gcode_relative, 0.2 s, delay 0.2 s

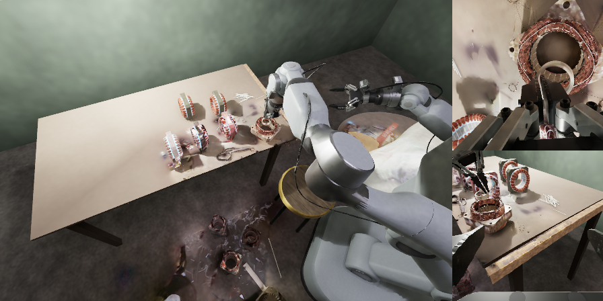R 418 -324 171, 92 27 -28, 28 -96 0, 100. L 621 -130 106, 25 -21 -95, -71 63 -32, 3. Camera 431 508 825, 29 -46 -84, -85 -53 0

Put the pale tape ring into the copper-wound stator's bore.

T2 G91 G1 X-4.5 Y-6.6 Z-9.5 A0.0 B0.0 C0.0 S0.0
